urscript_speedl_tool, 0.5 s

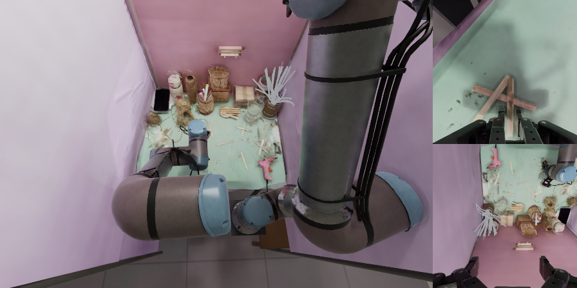R 220 275 483, -2 88 48, -100 -1 -2, 88. L -61 980 398, 0 100 0, -61 0 79, 18. Camera 999, 2 90 44, 100 -2 0

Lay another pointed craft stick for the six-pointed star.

speedl(in_tool([0.000, 0.000, 0.000, 0.00, 0.00, 0.00]), a=5) # right
rq_move(0) # right
speedl(in_tool([0.075, 0.039, -0.069, 0.01, 0.00, -0.49]), a=5) # left
rq_move(204) # left
